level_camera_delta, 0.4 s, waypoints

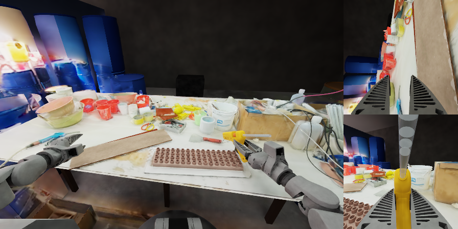R 339 450 565, -24 11 97, 97 -1 24, 36. L -490 458 594, -8 35 93, 15 93 -34, 53. Base. Camera 592, -1 46 89, 100 1 0

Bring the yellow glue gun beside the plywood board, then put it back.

R649508485500528501464 L500500500500500500501
